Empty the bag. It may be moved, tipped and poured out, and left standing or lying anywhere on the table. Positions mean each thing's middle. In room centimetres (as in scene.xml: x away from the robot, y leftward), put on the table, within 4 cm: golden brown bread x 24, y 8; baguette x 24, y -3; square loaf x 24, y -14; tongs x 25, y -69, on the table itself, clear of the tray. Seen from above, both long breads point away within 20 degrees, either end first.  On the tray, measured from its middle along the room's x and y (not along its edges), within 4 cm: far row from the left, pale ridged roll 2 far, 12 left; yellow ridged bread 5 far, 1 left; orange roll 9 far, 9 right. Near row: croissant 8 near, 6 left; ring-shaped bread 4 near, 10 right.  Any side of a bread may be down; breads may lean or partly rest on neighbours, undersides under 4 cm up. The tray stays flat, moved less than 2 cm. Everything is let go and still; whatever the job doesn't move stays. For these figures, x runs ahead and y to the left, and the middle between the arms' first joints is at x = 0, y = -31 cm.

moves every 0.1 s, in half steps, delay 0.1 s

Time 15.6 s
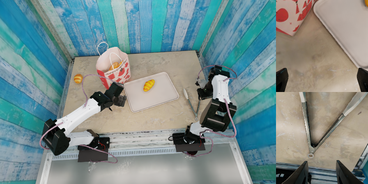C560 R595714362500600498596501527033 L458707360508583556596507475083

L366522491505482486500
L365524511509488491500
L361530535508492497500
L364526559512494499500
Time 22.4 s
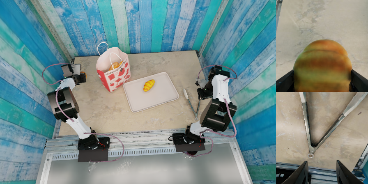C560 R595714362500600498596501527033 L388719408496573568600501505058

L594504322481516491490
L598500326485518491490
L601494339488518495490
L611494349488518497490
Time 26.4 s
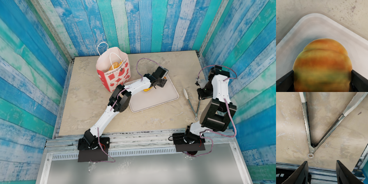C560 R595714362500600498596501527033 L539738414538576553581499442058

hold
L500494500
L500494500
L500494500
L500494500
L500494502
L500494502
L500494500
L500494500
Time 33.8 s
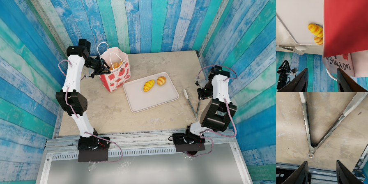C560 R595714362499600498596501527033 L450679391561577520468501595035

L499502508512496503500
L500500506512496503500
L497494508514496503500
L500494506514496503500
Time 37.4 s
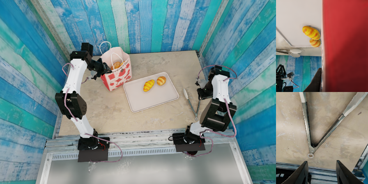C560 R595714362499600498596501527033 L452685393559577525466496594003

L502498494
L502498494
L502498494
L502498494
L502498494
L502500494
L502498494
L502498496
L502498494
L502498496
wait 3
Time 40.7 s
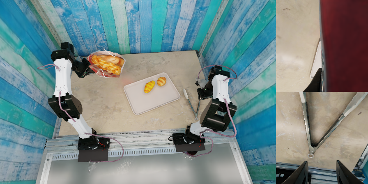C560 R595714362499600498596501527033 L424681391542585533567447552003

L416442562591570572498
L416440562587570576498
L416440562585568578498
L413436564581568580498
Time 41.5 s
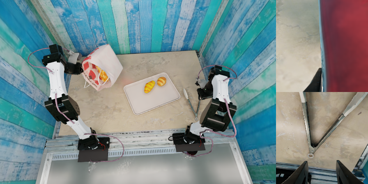C560 R595714362499600498596501527033 L405683395524586546596486476003

L418396591598566589498
L429412565601552571498
L439426538605538551498
L457432515604524529498
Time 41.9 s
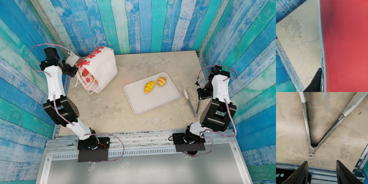C560 R595714362499600498596501527033 L396685398517579559584520449003

L469422516607518517498
L476406524611514514498
L478398523611512512498
L479412509604506505498
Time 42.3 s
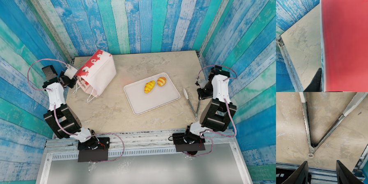C560 R595714362499600498596501527033 L392694392520562576582532453003

L480428495598502499498
L483444487583500492498
L487456485569498489498
L488436493558500496498
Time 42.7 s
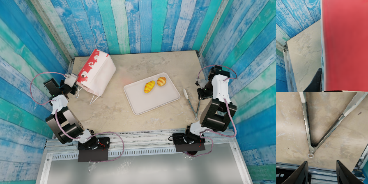C560 R595714362499600498596501527033 L391702388521544587587532463003

L491408509554502508498
L491398517547504515498
L491406513543504517498
L493416510537502517498
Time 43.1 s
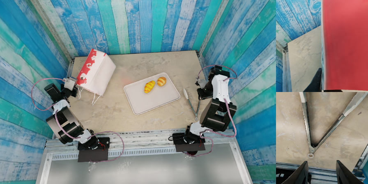C560 R595714362499600498596501527033 L391702387522535591590530467003

L493420510535502516498
L491424509533500516498
L487430511531500518498
L487442511527500518498
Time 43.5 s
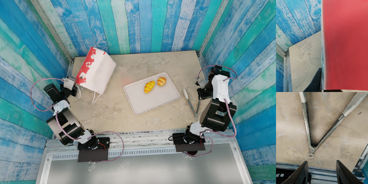C560 R595714362499600498596501527033 L391698387524530593590530468003

L487456511523498518498
L489466509519498517498
L489472509515498515498
L489476507511498513498
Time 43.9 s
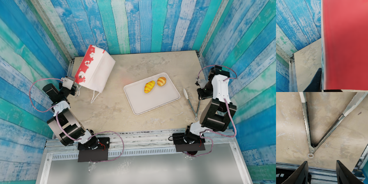C560 R595714362499600498596501527033 L391694387523524594589535469003

L492482505509498511498
L494488504506498506498
L494492504
L496498502
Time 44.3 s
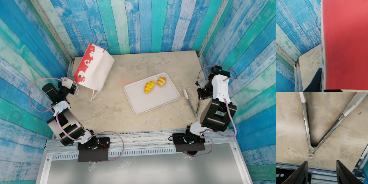C560 R595714362499600498596501527033 L390692388522521595587540471003

hold
hold
hold
hold
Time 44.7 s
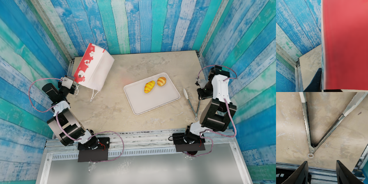C560 R595714362499600498596501527033 L390692388522521595587540471003

hold
hold
hold
hold
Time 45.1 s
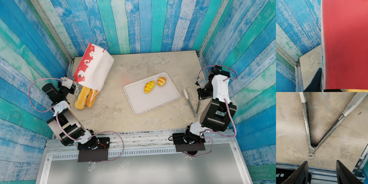C560 R595714362499600498596501527033 L390692388522520595587540472003

hold
hold
hold
hold
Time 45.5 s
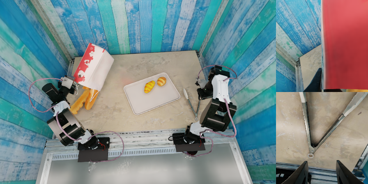C560 R595714362499600498596501527033 L390692388522521595587540472003

hold
hold
hold
hold
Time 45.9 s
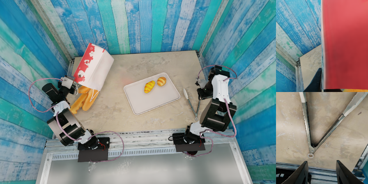C560 R595714362499600498596501527033 L390692388521521595587540472003

hold
hold
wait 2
L498492500510504501498
L498484500522508501498
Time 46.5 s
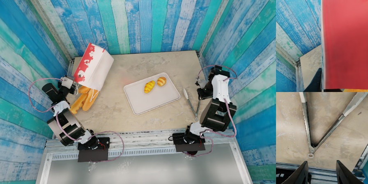C560 R595714362499600498596501527033 L390691388521520596587541472003

L498488498524508498498
L502508496523510490498
L507534490515512483498
L507542488511512479498
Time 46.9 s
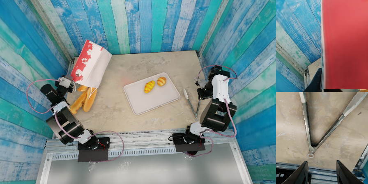C560 R595714362499600498596501527033 L388686389522508597585547477003

L507538488511510479498
L507534488513510479498
L505548492508508472498
L502560494500506466498
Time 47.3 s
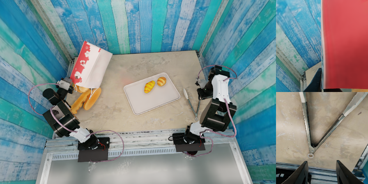C560 R595714362499600498596501527033 L387689388526499596587543477003

L519556513496508468498
L534546528494512472498
L545538543494514476498
L550530554495514480498
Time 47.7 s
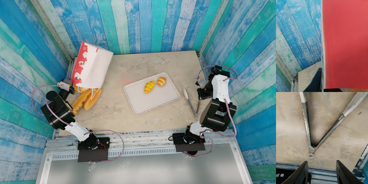C560 R595714362499600498596501527033 L389693390531495595590533473003

L544526559495512484498
L536528559495508486498
L534530560493508485498
L534534562493506483498
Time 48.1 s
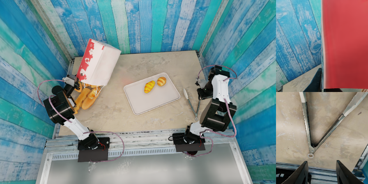C560 R595714362499600498596501527033 L397693399541492591588531463003

L534538562491506483498
L536542561489506483498
L538542561489508485498
L538542561489508485498
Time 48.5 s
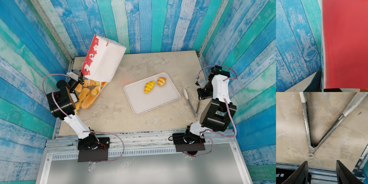C560 R595714362499600498596501527033 L404692408547489587586529457003

L542546559489508485498
L544550555487508485498
L548550553487508485498
L550548554487510485498
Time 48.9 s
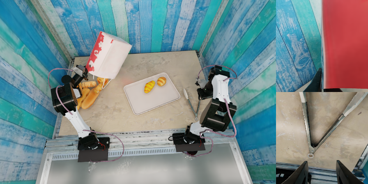C560 R595714362499600498596501527033 L411692416554487583583528451003

L551546552487510487498
L551548550485510487498
L553552550485508487498
L555556552483508487498
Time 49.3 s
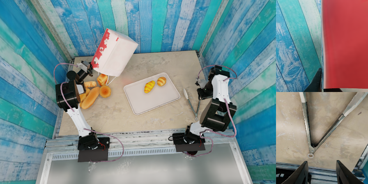C560 R595714362499600498596501527033 L420690423561484578578528445003

L557562552481510487498
L555562550481510487498
L555562550479508487498
L557564548477508486498
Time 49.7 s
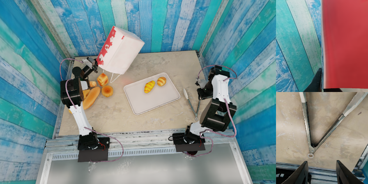C560 R595714362499600498596501527033 L429689429567481572574528439003

L561564546477508486498
L563566546477508488498
L563568544475508488498
L563568544475506488498
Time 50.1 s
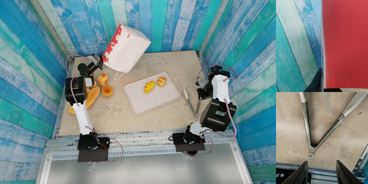C560 R595714362499600498596501527033 L439687434572479566569528434003

L563568544475506488498
L563570544475506490498
L559570544475506490498
L557570542477506490498
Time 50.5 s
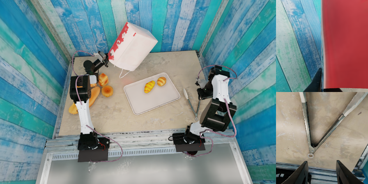C560 R595714362499600498596501527033 L450686438576476560565528429003

L536572535474502492498
L520576527474498494498
L506578522472494494498
L502576522474494494498
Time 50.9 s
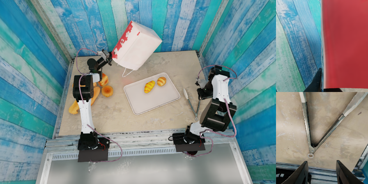C560 R595714362499600498596501527033 L455685440578475557562527427003

L502576522474494494498
L503576520474494494498
L503570518476496496498
L505550510482498497498
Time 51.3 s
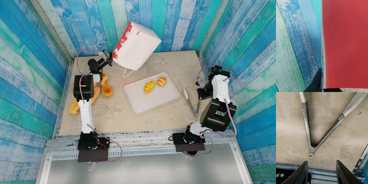C560 R595714362499600498596501527033 L455690442577477560564522426003

L504526502492500499498
L502508498
L500504496
L500504496
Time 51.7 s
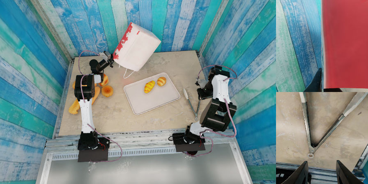C560 R595714362499600498596501527033 L456694443576480562565517426003

L500502496
L500502496
L500502496
hold
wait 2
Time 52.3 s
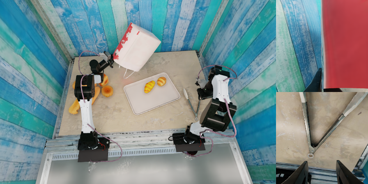C560 R595714362499600498596501527033 L456695443576481562565517426003

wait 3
L500482500498500502498
L502464502496500502498
L508440503501498508498
L514414503511496515498
L524380502530496526498
L532354498548494533498
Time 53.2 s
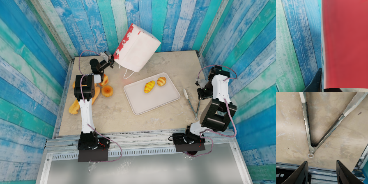C560 R595714362499600498596501527033 L456696444576486563565516425003

L536346500559494540498
L536354498563492542498
L534370500565490545498
L534382498565490545498
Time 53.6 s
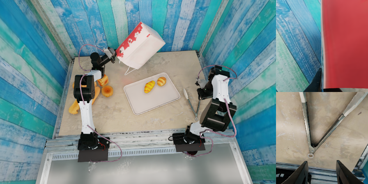C560 R595714362499600498596501527033 L462684445579486560559544432003

L532390498565488545498
L532392496567488545498
L532396496569488543498
L530398494571488543498
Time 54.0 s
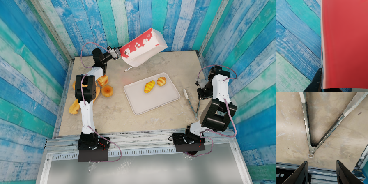C560 R595714362499600498596501527033 L468680446581487558548571448003

L530412494573488541498
L530430494573488541498
L530452496574488539498
L532470498574486539498
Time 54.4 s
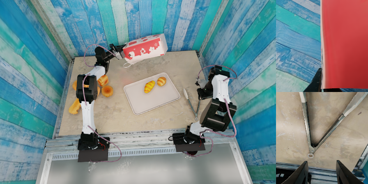C560 R595714362499600498596501527033 L474676445582487555532591474003

L532498502574486539498
L532524506574486539498
L529566510564488536498
L525594512556488534498
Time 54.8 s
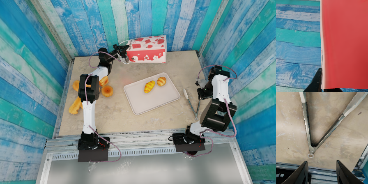C560 R595714362499600498596501527033 L479680444583485553514599505003

L515590509540490525498
L510578505529492516498
L504560504519492509498
L502548504514494505498
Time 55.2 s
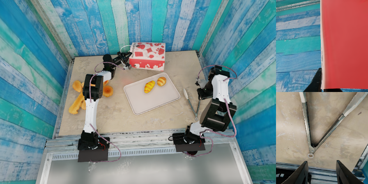C560 R595714362499600498596501527033 L482697445584488553502598520003

L500526504510494501498
L500508504508496501498
L502494502506496500498
L502494504
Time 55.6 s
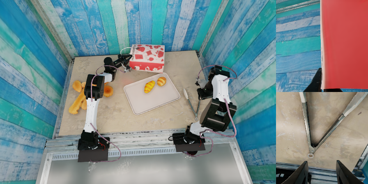C560 R595714362499600498596501527033 L482702445584487553500597523003

L502494504
L500494504
L500494504
L500496502
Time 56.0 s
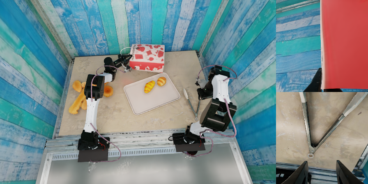C560 R595714362499600498596501527033 L482702445583487553500597524003

L500496500
L500496500
hold
hold
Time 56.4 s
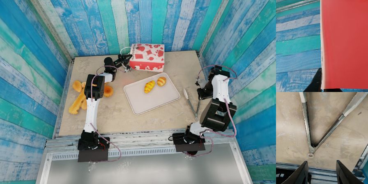C560 R595714362499600498596501527033 L482702446583487554500597524003

hold
L500498500500500498540
L500498500500500498540
L500500500500500500540
L502502500498500500540
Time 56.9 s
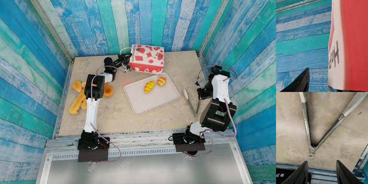C560 R595714362499600498596501527033 L482701445583486554500597526038

L502504500498500500540
L502504500498500500531
L500504500498502500514
L500504500
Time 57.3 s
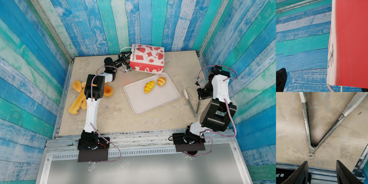C560 R595714362499600498596501527033 L482701445583486554500597526088

hold
hold
L498504502
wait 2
L481496485
L462490469498504502500
L441464460498500500500
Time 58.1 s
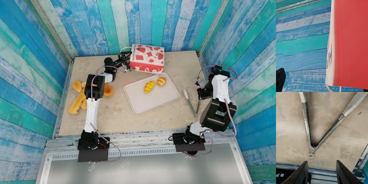C560 R595714362499600498596501527033 L482703445583487554500597524090

L421416459502496498500
L417364460503488490500
L425344459499484486500
L447386454479480479500
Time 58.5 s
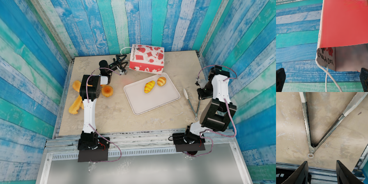C560 R595714362499600498596501527033 L472703439581492558500599514090

L459440455460476475500
L461488455438470470500
L461506453426466465500
L459502449424464463500
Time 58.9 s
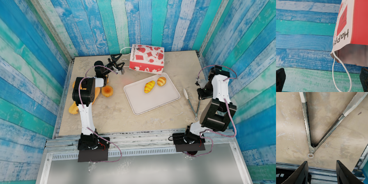C560 R595714362499600498596501527033 L466698431574497567511599493090

L460494445424462463500
L462492443426460463500
L464498439424460463500
L462508435424456463500
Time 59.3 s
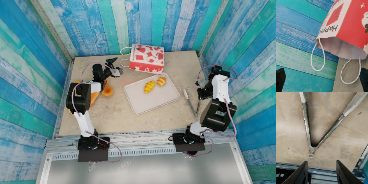C560 R595714362499600498596501527033 L460700423562513578531586460090

L461520429424452463500
L459526423426448465500
L457530421428446467500
L453530419430442469500
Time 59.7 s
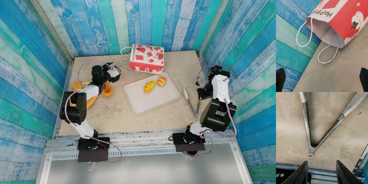C560 R595714362499600498596501527033 L455703414547534581555560443090

L452532415432438469500
L452536409436434474500
L450538404438432476500
L451540402439430480500
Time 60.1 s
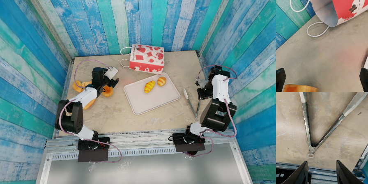C560 R595714362499600498596501527033 L450707404531554578578532447090

L447540402441428482500
L449536402445426486500
L452526407449424486500
L456512415455424487500
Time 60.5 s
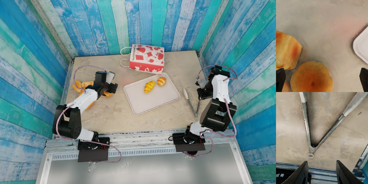C560 R595714362499600498596501527033 L444717390512576563595510469090

L461500425461424487500
L464496437467428490500
L470500446471434490500
L475502458476448492500
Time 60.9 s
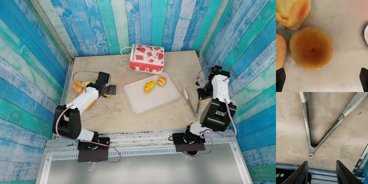C560 R595714362499600498596501527033 L440720381499588548600500502090

L478504466482460495500
L483496479490476499500
L489488487496486502500
L490484493500494504500
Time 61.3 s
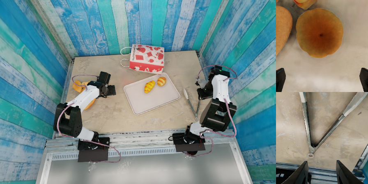C560 R595714362499600498596501527033 L438723377494592538598497521090

L492482495
L492482497
L492482497
L494484498
